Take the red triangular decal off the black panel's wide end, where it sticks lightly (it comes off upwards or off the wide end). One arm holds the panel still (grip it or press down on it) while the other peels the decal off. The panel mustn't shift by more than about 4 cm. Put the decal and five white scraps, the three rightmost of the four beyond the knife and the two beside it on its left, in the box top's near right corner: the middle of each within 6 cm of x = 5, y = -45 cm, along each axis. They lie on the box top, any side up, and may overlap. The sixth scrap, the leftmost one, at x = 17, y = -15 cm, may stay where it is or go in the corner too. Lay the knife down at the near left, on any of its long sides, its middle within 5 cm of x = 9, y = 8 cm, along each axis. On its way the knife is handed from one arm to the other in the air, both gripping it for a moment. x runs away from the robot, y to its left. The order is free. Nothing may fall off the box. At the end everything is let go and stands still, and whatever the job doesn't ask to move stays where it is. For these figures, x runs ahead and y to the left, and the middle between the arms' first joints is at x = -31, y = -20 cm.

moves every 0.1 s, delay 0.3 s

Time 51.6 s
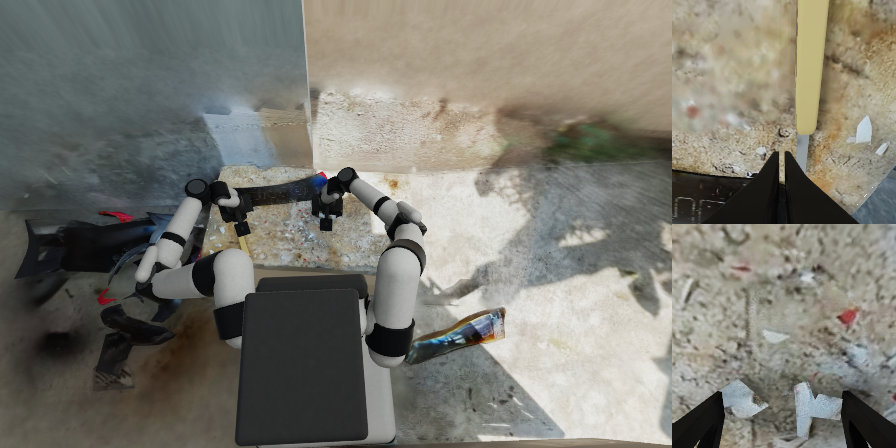C563 R499802414500600500400500504060e552716357 L425785399497600500407497464003e398718322

R500500500500500500495
R500500500500500500495
R500500500500500500495
R500500500500500500495
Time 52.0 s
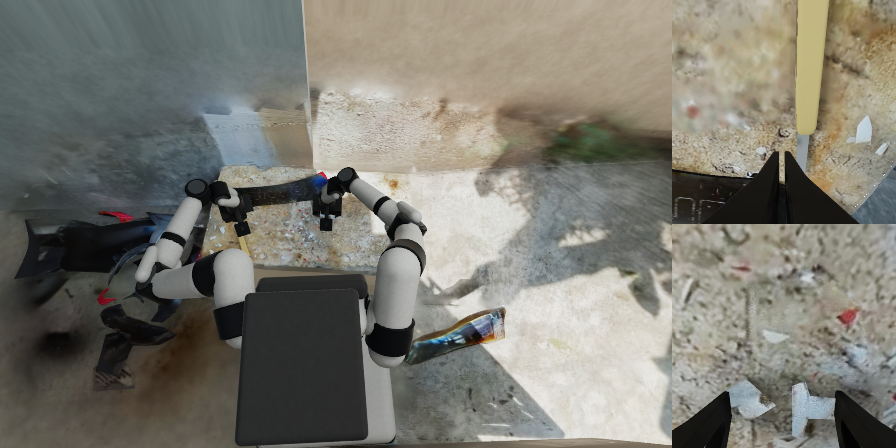C563 R499802414500600500400500504053e552716357 L425785399497600500407497464003e398718322

R500500500500500500495
R500500500500500500495
R500500500500500500495
R500500500500500500495
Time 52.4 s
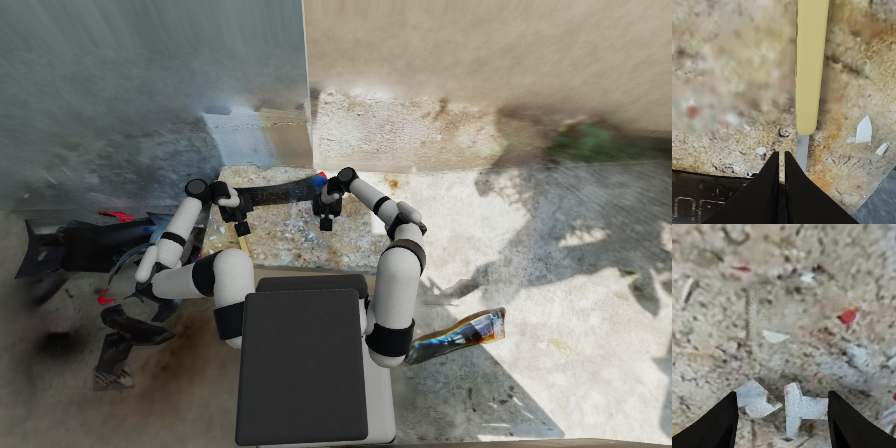C563 R499802414500600500400500504046e552716357 L425785399497600500407497464003e398718322

R500500500500500500495
R500500500500500500495
R500500500500500500495
R500500500500500500508
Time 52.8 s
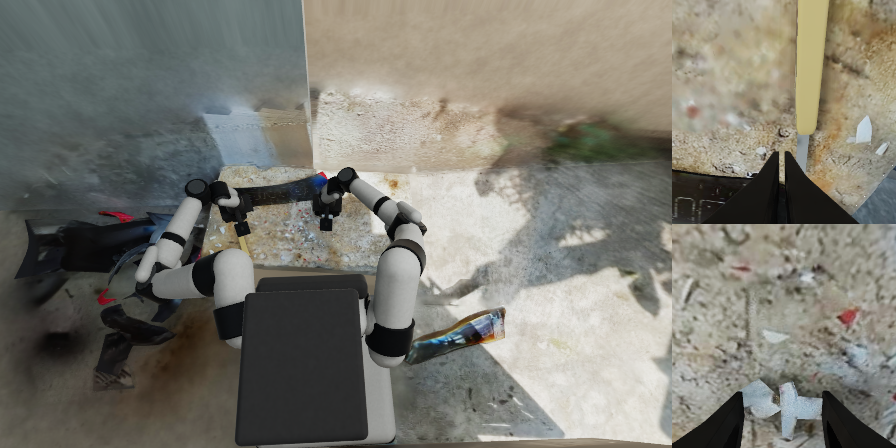C563 R499802414500600500400500504041e552716357 L425785399497600500407497464003e398718322

R501494500
R502487499
R516475494500508500500
R531465492501516499500
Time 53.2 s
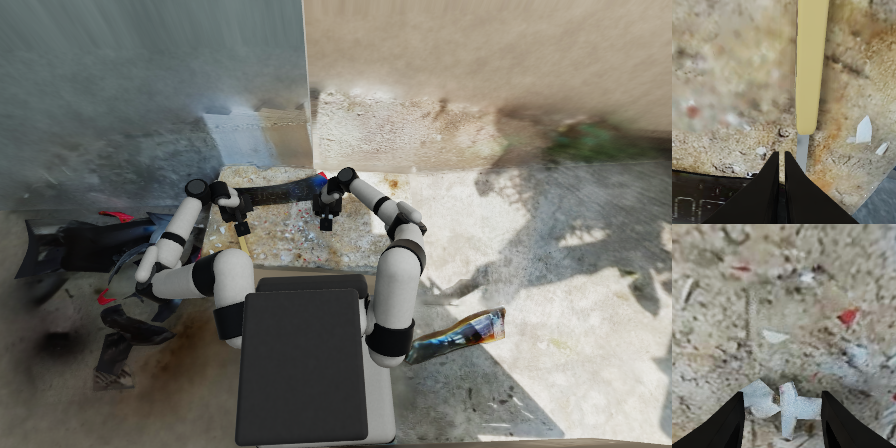C563 R498802413500600499400500504041e554715357 L425785399497600500407497464003e398718322

R530478496500511498500
R518494500500503498500
hold
hold
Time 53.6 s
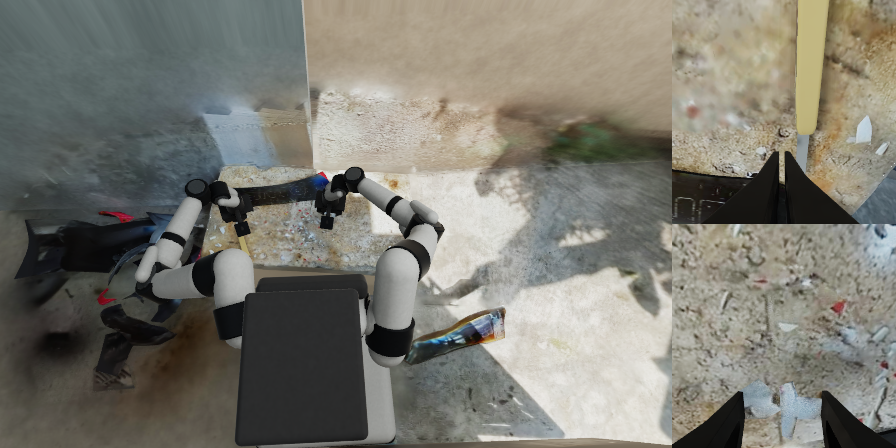C563 R505792412500600500401500517041e562712354 L425785399497600500407497464003e398718322

hold
hold
hold
hold
hold
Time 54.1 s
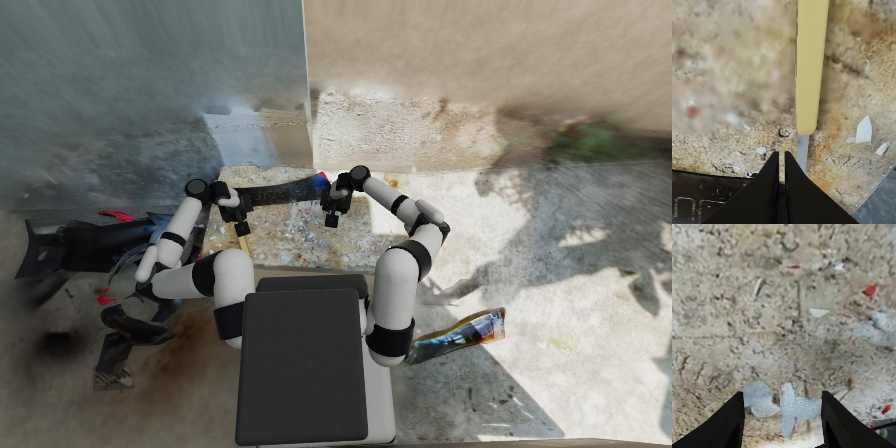C563 R506792412500600500401500517041e565711354 L425785399497600500407497464003e398718322

R503501499500502501500e503500498
R513505497499508502500e511500493
R527510494499517503500e522499486
R544514491498524502500e531497479
R555516485498528502500e536494473
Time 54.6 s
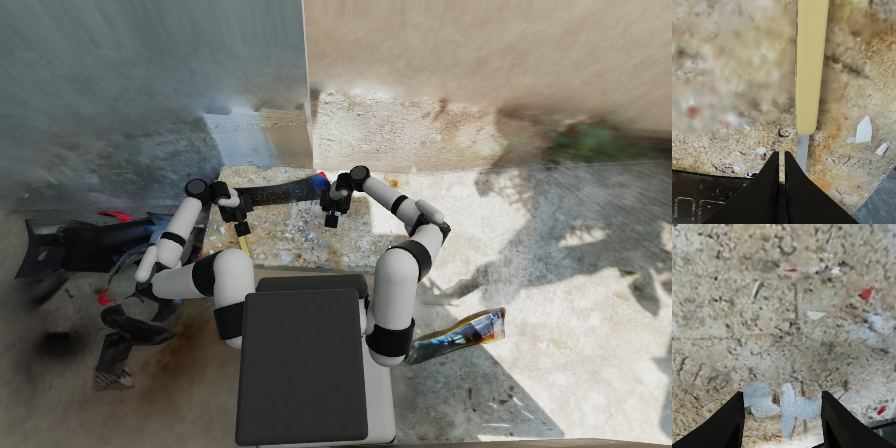C563 R506792411498600500402498520041e567710352 L425785399497600500407497464003e398718322

R563515482499532501500e538490468
R568515476498533500500e537486465
R570512473498532498500e533483465
R567509471499530496500e528481467
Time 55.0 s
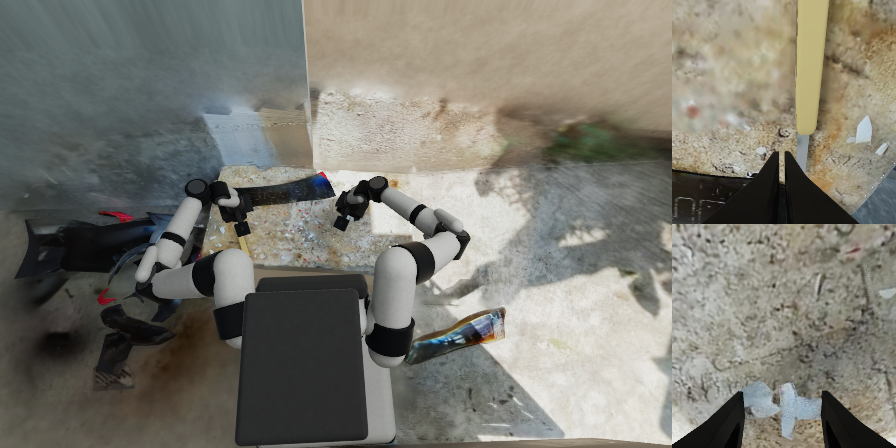C563 R525797407494600500416495555041e579708344 L425785399497600500407497464003e398718322

R558505472499525495500e522481471
R545503476499519496500e515485478
R529501485500512497500e509490486
R513501493500506499500e504495494
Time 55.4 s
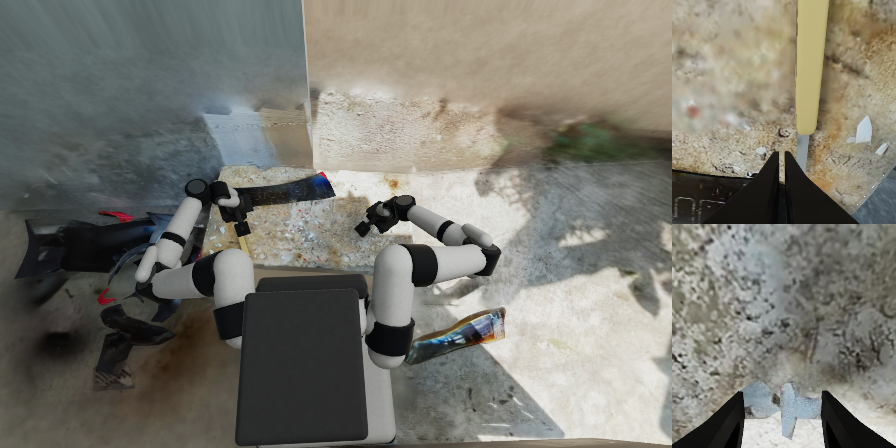C563 R550800397497600500445499583041e590702332 L425785399497600500407497464003e398718322

R504501498
hold
R501500502
R501500502
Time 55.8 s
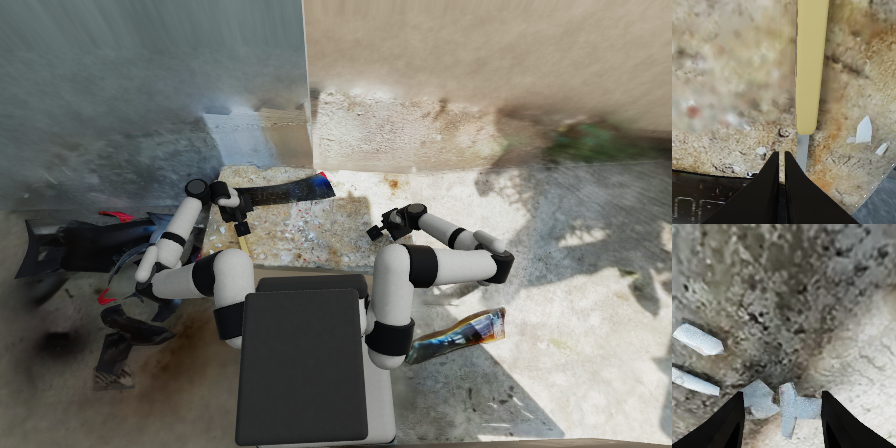C563 R557800393499600499454500589041e594699328 L425785399497600500407497464003e398718322

hold
hold
hold
R500500501501500500514
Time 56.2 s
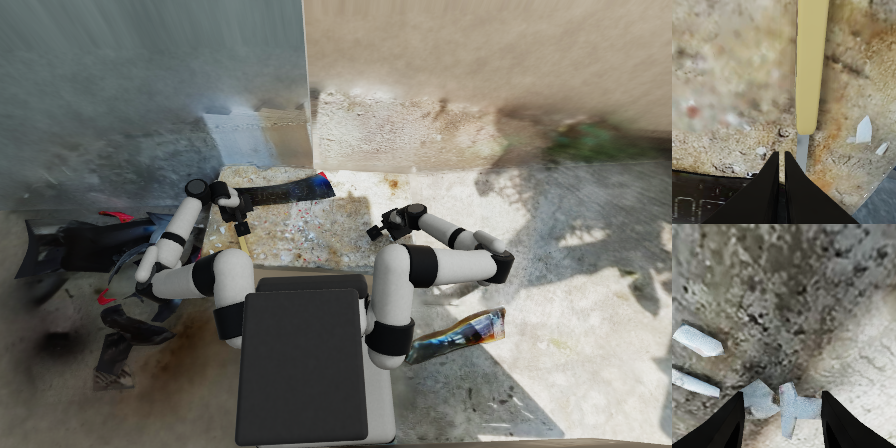C563 R557800394499600500454500589041e594699328 L425785399497600500407497464003e398718322

R500500500501500500514
R501500500500500499509
hold
hold
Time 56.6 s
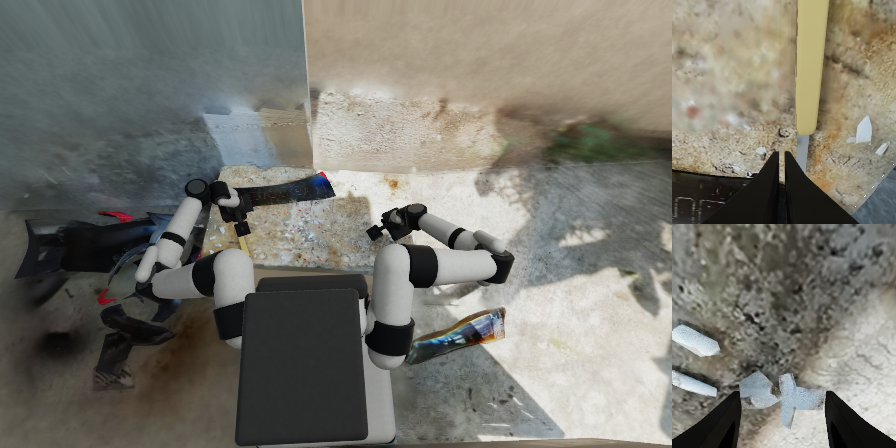C563 R557800394499600501455499589053e594699328 L425785399497600500407497464003e398718322

hold
R499494500
R499487501
R489474513501506503495
R483465523502514505495
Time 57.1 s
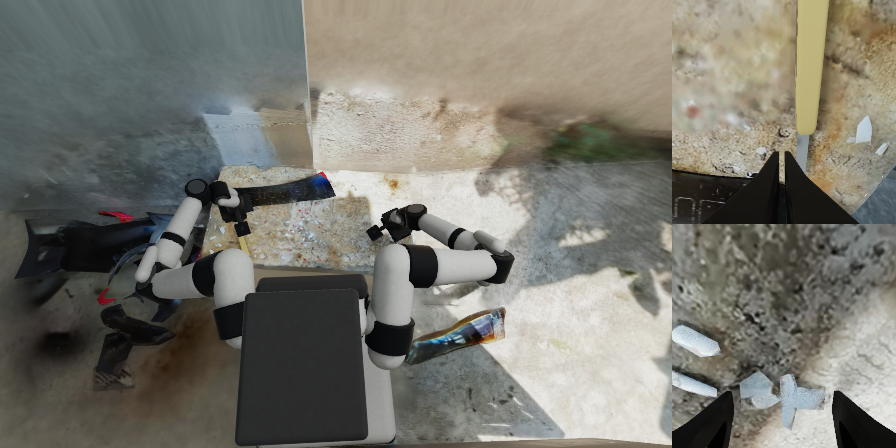C563 R557800393500600500455500589053e594698328 L425785399497600500407497464003e398718322

R486474519503509504495
R493487511502502502495
R499499502500500501495
R499500500500500500495
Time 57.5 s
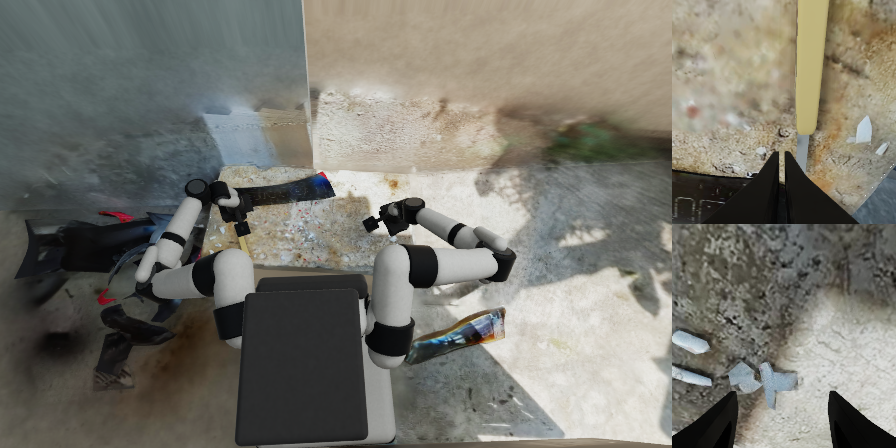C563 R552790399495600502465496594047e594696329 L425785399497600500407497464003e398718322

R499500500500500500495
R500500500500500500495
R500500501500500500495
R500500501500500500495
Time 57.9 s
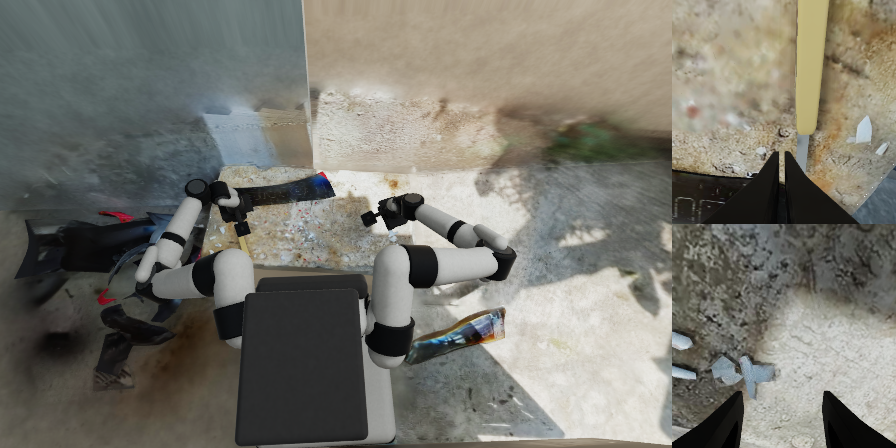C563 R552790399495600502465496594040e594696329 L425785399497600500407497464003e398718322

R500500500
hold
hold
hold
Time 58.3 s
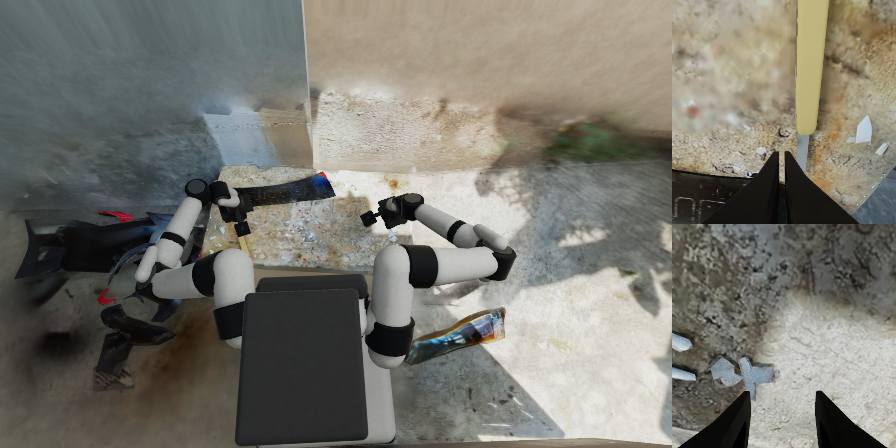C563 R551790399495600502465496594034e594696329 L425785399497600500407497464003e398718323

L506502508501497499500e504502504
L521509528504492497500e514505517
L542515552508488495500e528508532
L560510570514489495500e540505543
L568500576517492498500e546498546
L563491566517496500500e544493540
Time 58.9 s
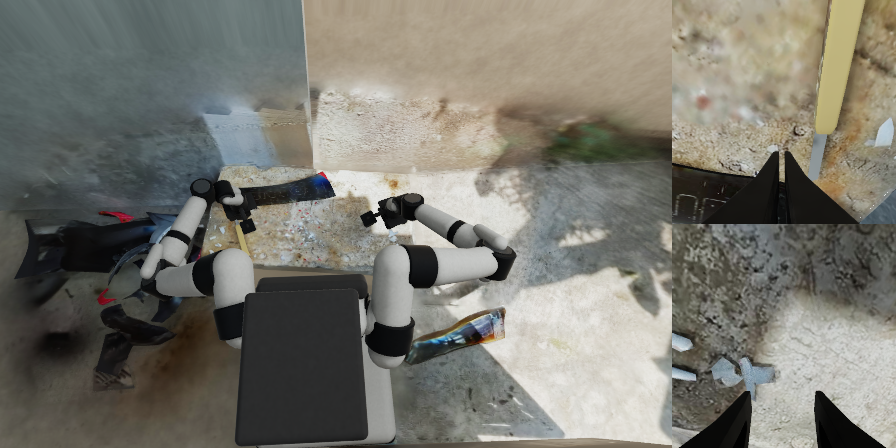C563 R552790399495600502465496594034e594696329 L431790409499600504411501454003e404719329

L544488545513499501500e530492526
L520491521506500500500e514495512
L501497506
L496500502
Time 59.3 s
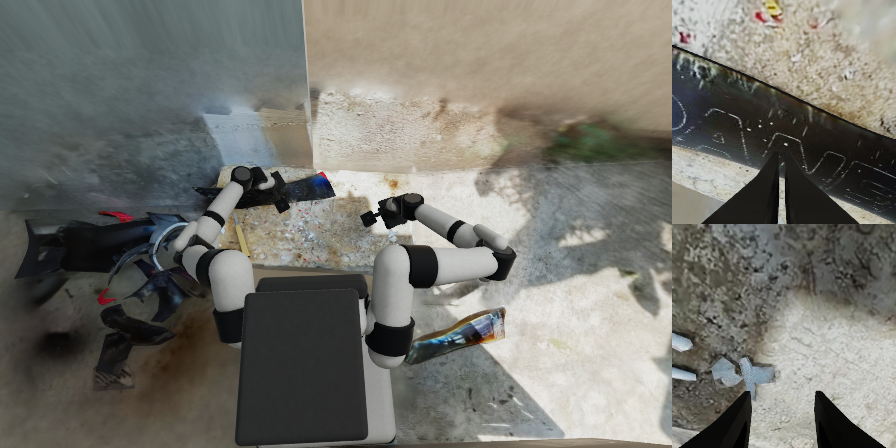C563 R552790399495600502465496594034e594696329 L455789435499597525415512449003e417719343

L498500501
hold
hold
hold
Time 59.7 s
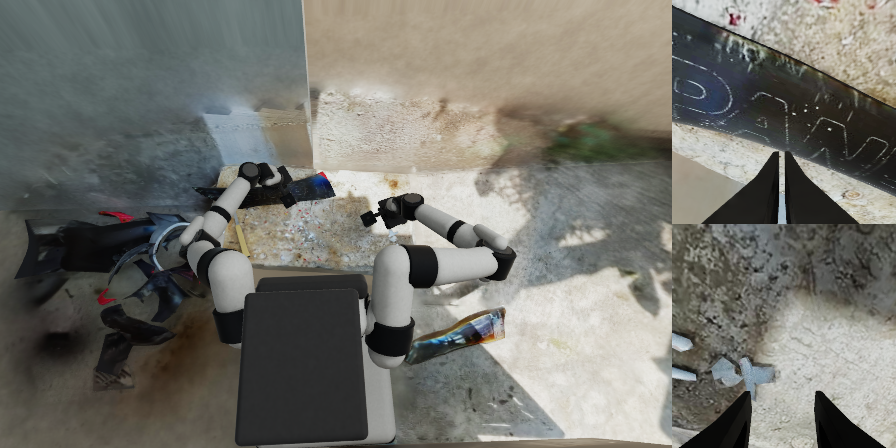C563 R552790399495600502465496594034e594696329 L454789435499597525415512449003e419718345

L499502501
L499504500
L500505500
L500504501
L501503500
L502503500
L503504500
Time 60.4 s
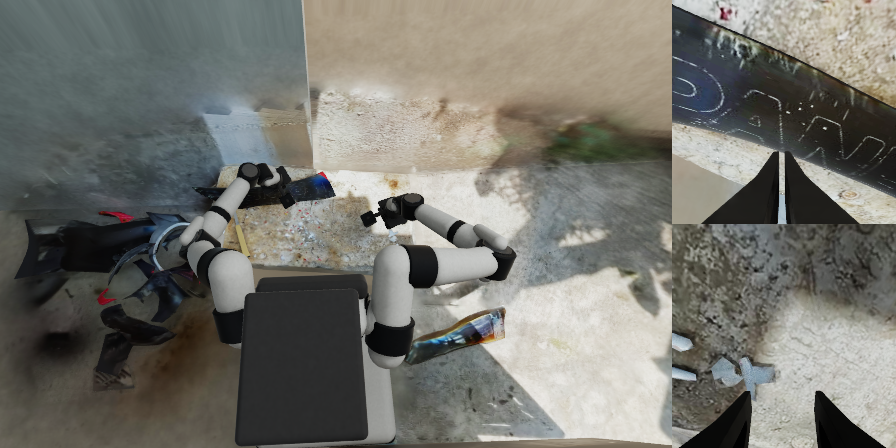C563 R552790399495600502465496594034e594696329 L453791436498597526415512448003e419718345

L503506499
L503506499
L502504499
L502504499
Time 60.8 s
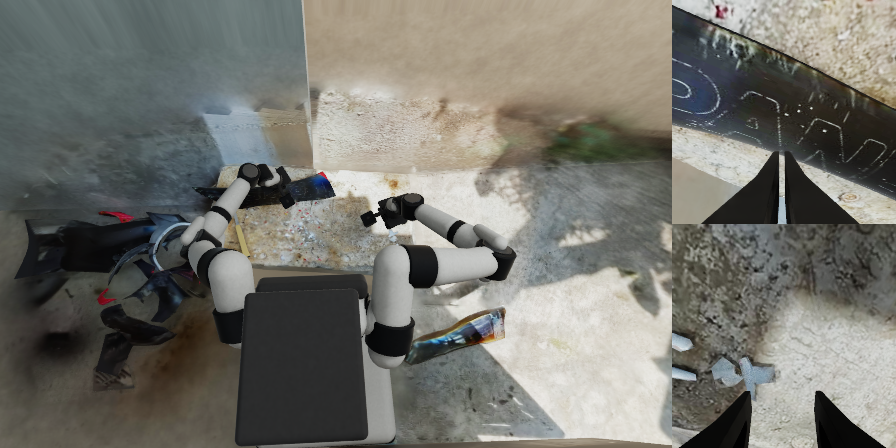C563 R552790399495600502465496594034e594696329 L453792436498597526415512448003e420719345

L502505499
L502506499
L502506499
L502504499
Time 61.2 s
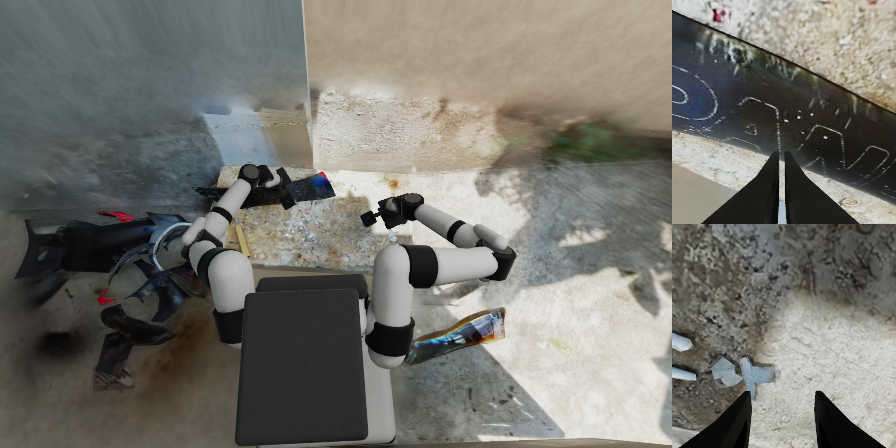C563 R552790399495600502465496594034e594696329 L453793436498597526415512448003e420719345

L502504499
L502504500
L502504499
L503504499
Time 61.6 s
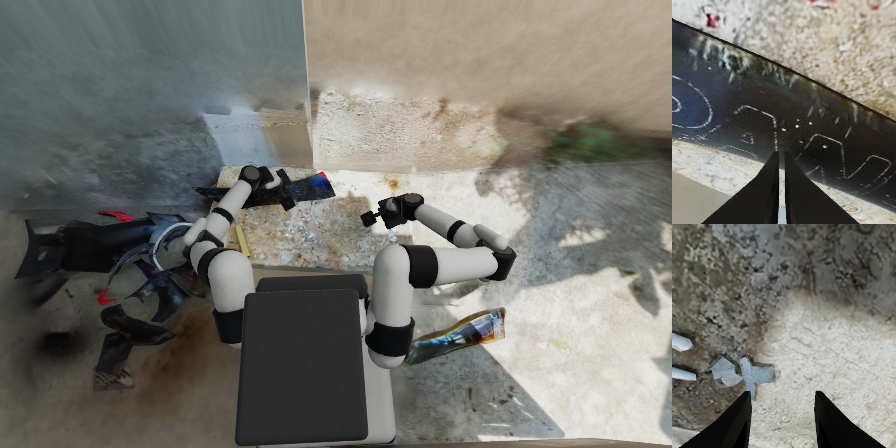C563 R552790399495600502465496594034e594696329 L453795436498597526415512448003e421720345

L503504500
L503504500
L502504499
L502504499
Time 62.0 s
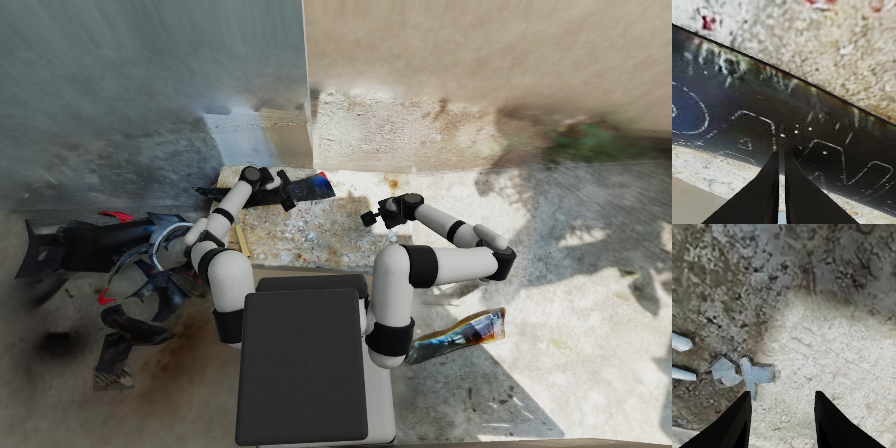C563 R552790399495600502465496594034e594696329 L453796436497597526415512448003e421720345

L502503499
L502503499
L502504500
L500500500
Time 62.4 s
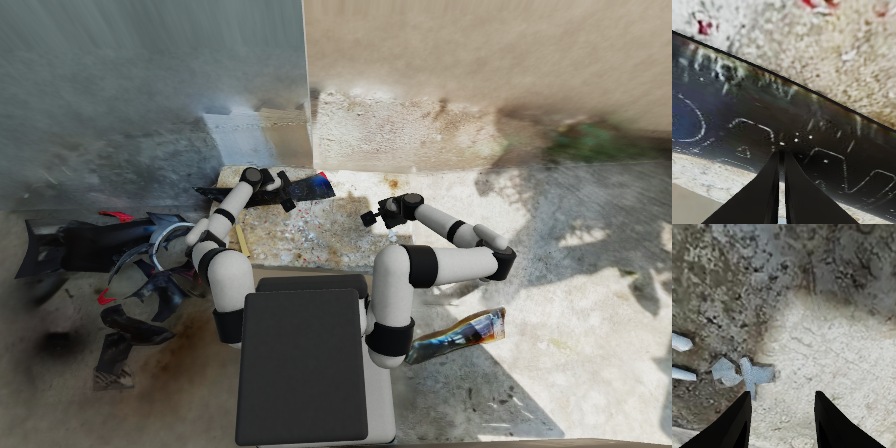C563 R552790399495600502465496594034e594696329 L453797436497597526415512448003e422721346

L500500500
hold
hold
L500502499
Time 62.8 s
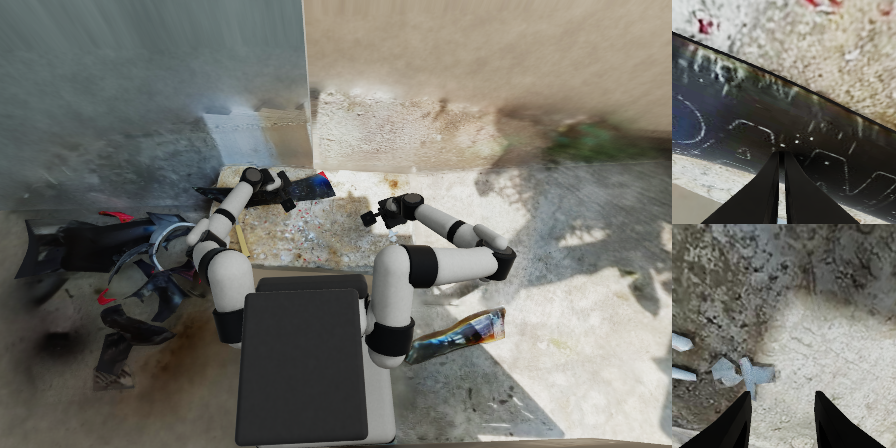C563 R552790399495600502465496594034e594696329 L453797436498596526415512448003e422721346

L500504499
L500503500
L500503500
L500503499
L500503498
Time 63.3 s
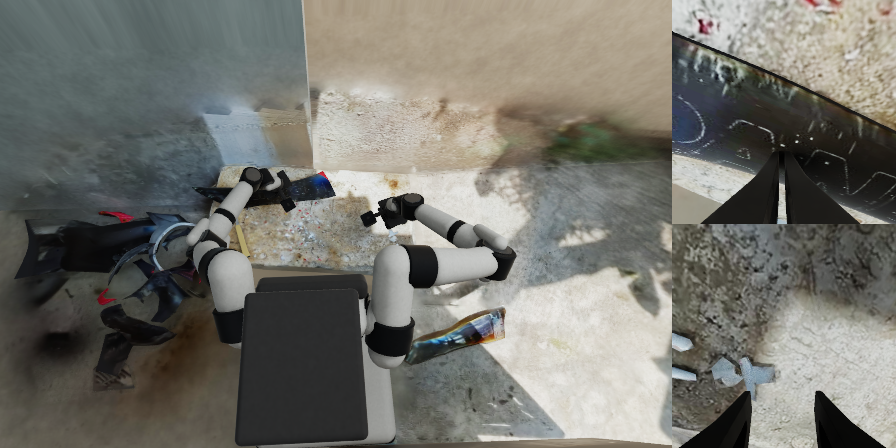C563 R552790399495600502465496594034e594696329 L453797436498597526415512448003e422721346

L500503499
L500503499
L500503499
L500503498
R498500504501501501500e499502501 L500503498
R493499517504504503500e497506506 L500503499
R484497535508508506500e492513513 L501503499
R473492554512511509500e487519519 L500503498
R466490564514514512500e482524524 L499503498
R462487570516517514500e476527527 L500503499
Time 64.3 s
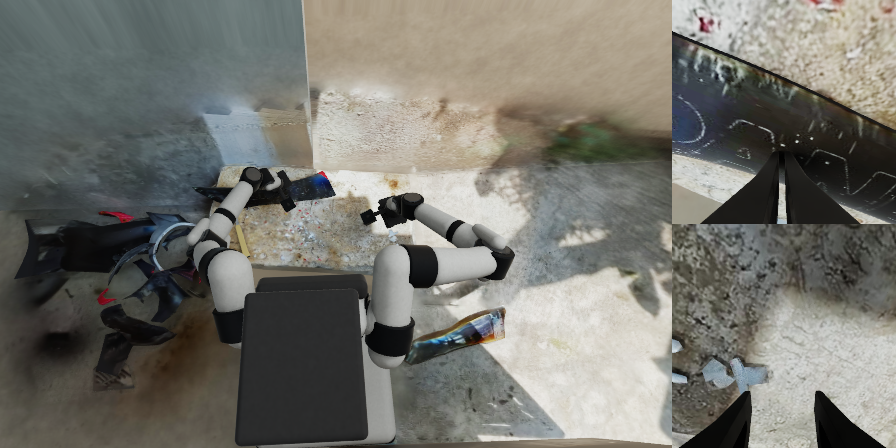C563 R549790408491599509473489596034e591700333 L453797437498597526415512448003e423721346

R459485572516520516500e470528529 L501503499
R457483571514523518500e464528531 L500503498
R457484566511525519500e458527530 L500503498
R457487557508527519500e454525529 L500503499
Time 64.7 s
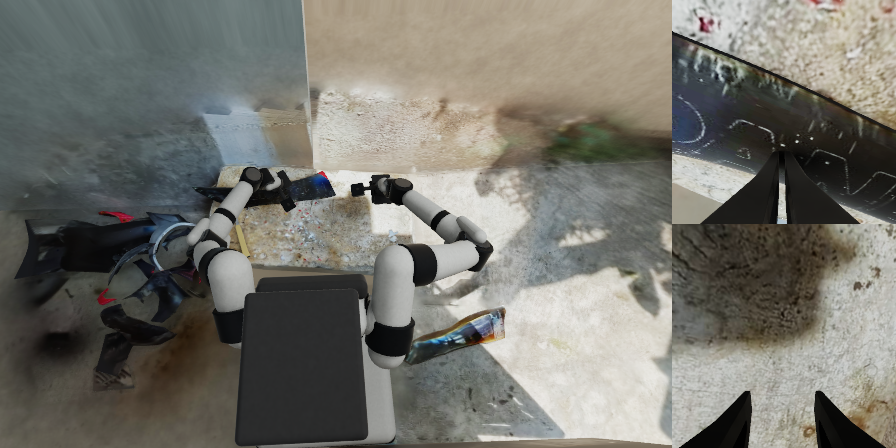C563 R538785433480593531499468595034e582708341 L453797437498597526415512448003e423721346

R456493546505527519500e451522526 L501503499
R454500533501526519500e450518523 L500503498
R454506520496524518500e450513519 L499503498
R454511509493521516500e452509516 L500503498
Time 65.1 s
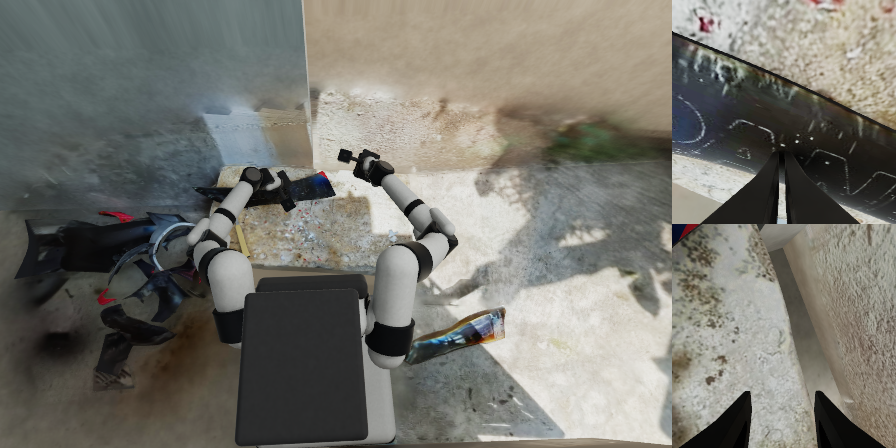C563 R524780456474582551544463582034e565717351 L453797437498597526415512448003e423721346

R453513500491518513500e455505513 L501503499
R454514492490515511500e460502509 L501503499
R458511489491511509500e468500506 L500503498
R468508490493507507500e476499504 L500503498
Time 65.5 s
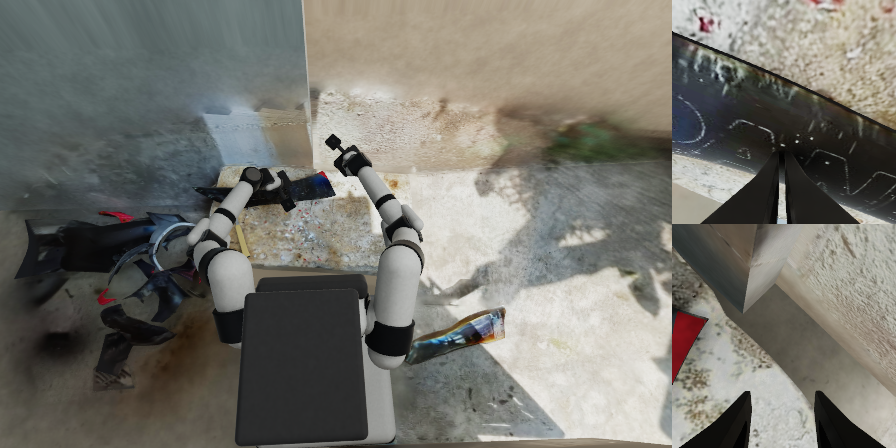C563 R506785460474582551576485563034e546721358 L453797437498597526415512448003e423721346

R481504493495504504500e486499502 L500503499
R493501497498502502500e493500501 L501503499
L500503498
L500503498
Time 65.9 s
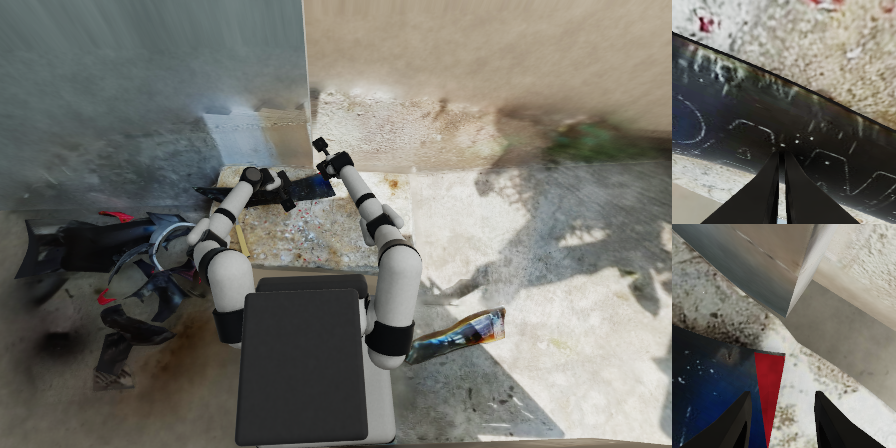C563 R496789456471584545582497558034e537722359 L453797437498597526415512448003e423721346

L500503498
R500499502 L500503499
L500503499
R500498501 L500503498
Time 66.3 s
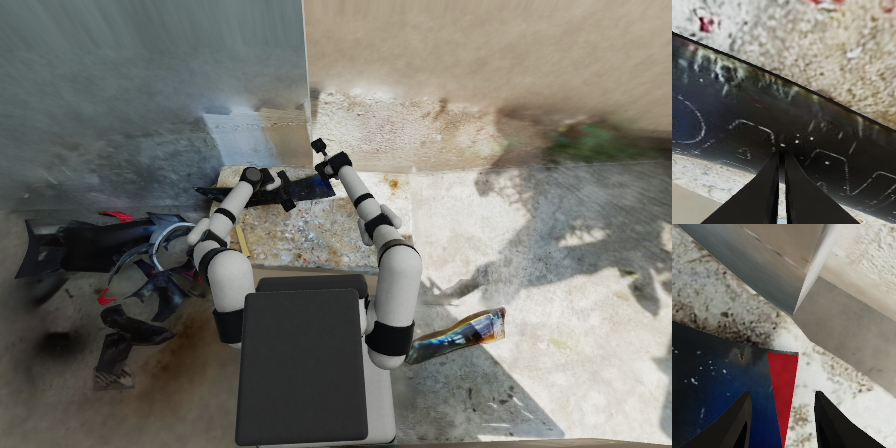C563 R495789456471585545582497557034e536722359 L453797437498597526415512448003e423721346

R499498501 L500503499
L500503498
L500503498
L500503499
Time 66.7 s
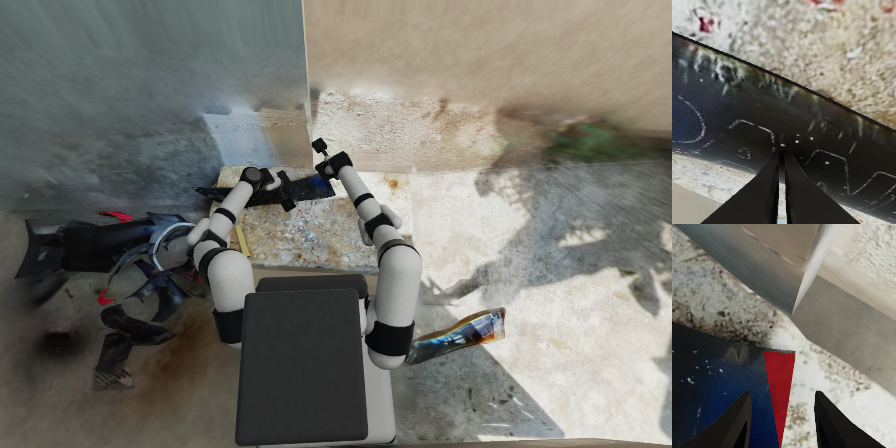C563 R496789456472585545582497557034e536722359 L453797437498597526415512448003e423721346

R500502500 L500503499
R500504500 L500503498
R499504501 L500503498
R498505500 L500503498
R499504501 L500503499
R499504501 L500503499
R500505501 L500503498
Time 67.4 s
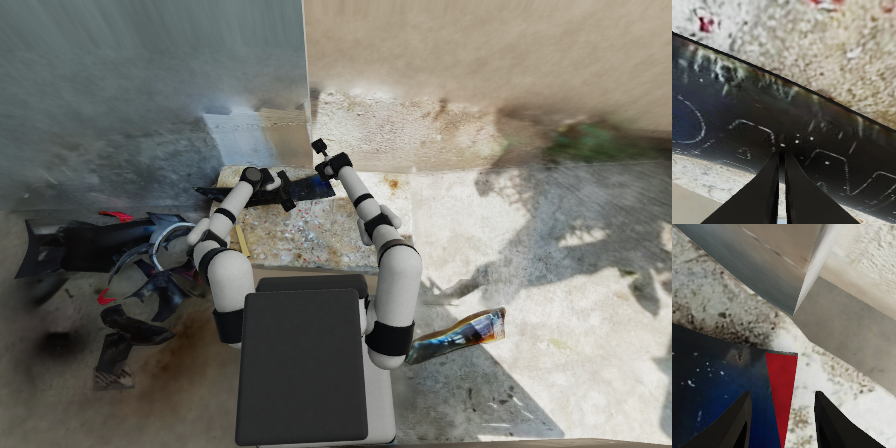C563 R495790456471584545583498556034e535722359 L453797437498597526415512448003e423721346

R499504501 L500503498
R499504500 L500503499
R498503500 L500503498
R499504500 L500503498
